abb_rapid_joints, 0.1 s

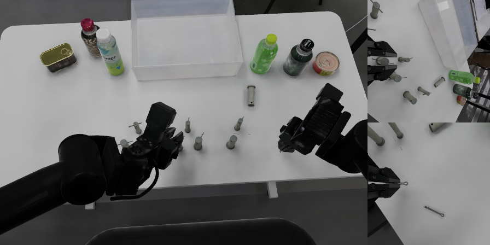R joints -18 -48 33 -95 -134 27 -78, 397 -272 55, 6 5 -100, -59 -80 -8, 3. L joints -30 44 -61 -120 74 37 43, 401 34 122, 59 -39 -70, -51 -86 4, 16. Camera 143 11 846, 38 0 -93, 1 -100 0
T_ROB_R: MoveAbsJ [-18.5,-47.9,33.2,-94.9,-134.2,26.9,-77.9], vmax, fine, tool0;
T_ROB_R: g_MoveTo 3.2;
T_ROB_L: MoveAbsJ [-29.6,43.9,-61.4,-120.3,73.9,37.2,42.8], vmax, fine, tool0;
T_ROB_L: g_MoveTo 15.8;

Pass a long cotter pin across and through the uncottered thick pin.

T_ROB_R: MoveAbsJ [-20.1,-51.5,35.0,-95.7,-130.0,39.5,-68.9], vmax, fine, tool0;
T_ROB_R: g_MoveTo 0.0;
T_ROB_L: MoveAbsJ [-29.3,43.2,-61.6,-120.0,74.0,36.6,41.9], vmax, fine, tool0;
T_ROB_L: g_MoveTo 17.2;
